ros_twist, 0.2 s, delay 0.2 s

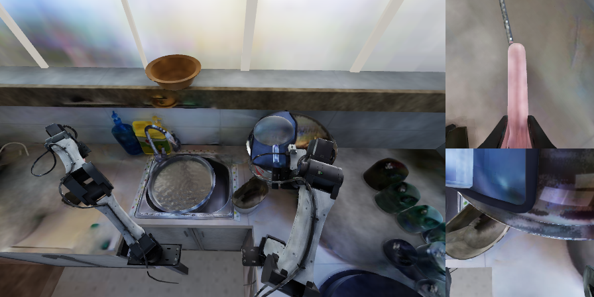R 196 -273 314, 47 2 -88, 0 -100 -2, 98. L 393 658 139, 29 38 -88, 80 -60 1, 14. Camera -122 -49 887, 62 1 -79, 2 -100 0

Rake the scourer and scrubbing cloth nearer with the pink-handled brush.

right_twist: {linear: {x: 0.000, y: 0.000, z: 0.000}, angular: {x: 0.00, y: 0.00, z: 0.00}}
right_gripper: {position: 0.098}
left_twist: {linear: {x: -0.030, y: -0.044, z: 0.002}, angular: {x: -0.15, y: 0.09, z: -0.02}}
left_gripper: {position: 0.000}
